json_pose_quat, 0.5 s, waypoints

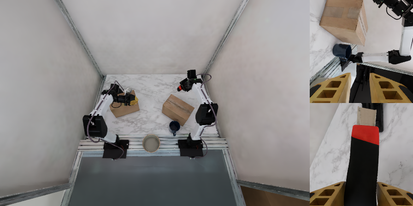R 470 -267 184, 54 10 -83, -64 -59 -49, 37. L 278 128 246, 1 -96 -26, 6 -26 96, 22. Camera -157 1 984, 49 -1 -87, -1 -100 1
{"right": {"position": [0.470, -0.267, 0.184], "rotation": [0.172, -0.860, 0.420, -0.233], "gripper": 0.037}, "left": {"position": [0.278, 0.128, 0.246], "rotation": [0.606, 0.795, 0.027, -0.016], "gripper": 0.022}}

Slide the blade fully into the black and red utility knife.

{"right": {"position": [0.448, -0.305, 0.105], "rotation": [0.009, -0.895, 0.407, -0.183], "gripper": 0.000}}
